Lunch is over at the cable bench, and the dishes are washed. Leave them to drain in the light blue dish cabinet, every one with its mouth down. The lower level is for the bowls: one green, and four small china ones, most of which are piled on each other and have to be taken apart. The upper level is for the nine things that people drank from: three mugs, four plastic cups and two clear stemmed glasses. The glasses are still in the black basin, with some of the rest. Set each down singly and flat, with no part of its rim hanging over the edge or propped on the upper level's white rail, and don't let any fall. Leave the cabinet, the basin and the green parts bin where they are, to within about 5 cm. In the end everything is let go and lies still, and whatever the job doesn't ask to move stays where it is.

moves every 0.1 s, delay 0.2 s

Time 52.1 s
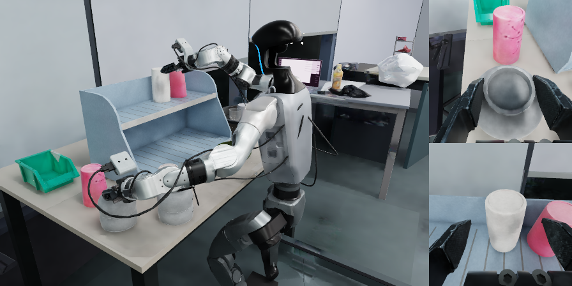C522 R454548559418529549551501586083e528553553 L434609435433542561568502573056e506582427

L501504502500500499483
L501500501
L502495501
L502487501
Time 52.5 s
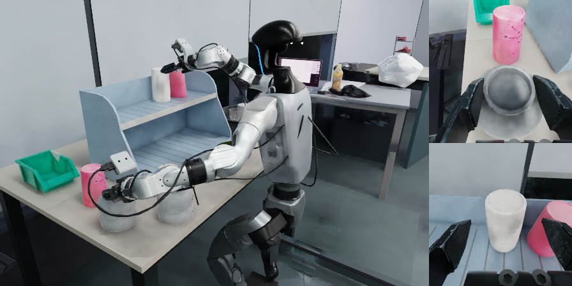C522 R454548559418529549551501586083e528553553 L434609436433542561568502573056e507582427

L501479501
L498471502
L496464503502501503490
L497472502502501503490
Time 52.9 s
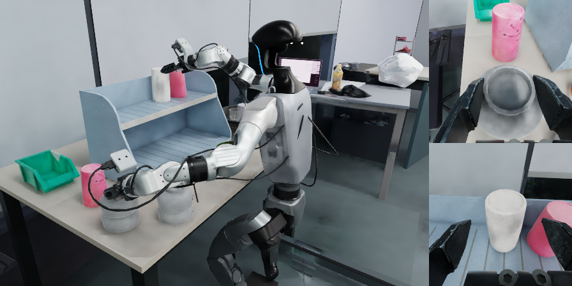C522 R454548559418529549551501586083e528553553 L435607435434545560568500574056e508580425

L498482502502501503490
L498489502
L498490502
L498490502
